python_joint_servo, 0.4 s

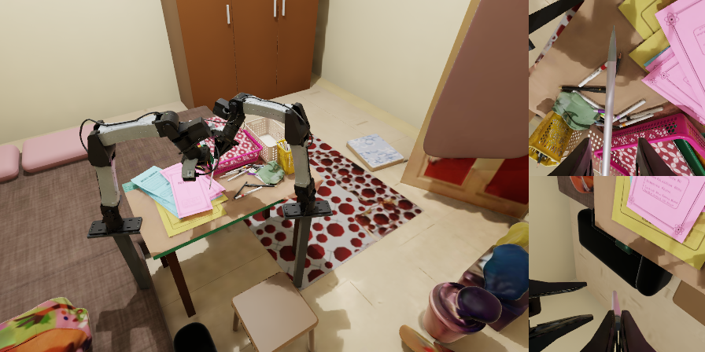R joints 55 102 101 -76 -47 23, 108 -36 246, -51 55 -67, 37 -56 -74, 5. L joints -89 101 108 -75 -11 111, 40 3 238, 19 -36 -91, 33 90 -29, 29. Camera -866 -114 951, 76 -9 -65, -12 -99 0
right.servo_j([0.956, 1.772, 1.758, -1.333, -0.820, 0.409])
right.gripper.move(0.005)
left.servo_j([-1.549, 1.766, 1.883, -1.303, -0.190, 1.939])
left.gripper.move(0.029)

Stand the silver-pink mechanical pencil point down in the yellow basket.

right.servo_j([0.677, 1.664, 1.849, -1.439, -0.650, 0.288])
right.gripper.move(0.001)
left.servo_j([-1.339, 1.702, 1.888, -1.366, -0.157, 1.717])
left.gripper.move(0.030)
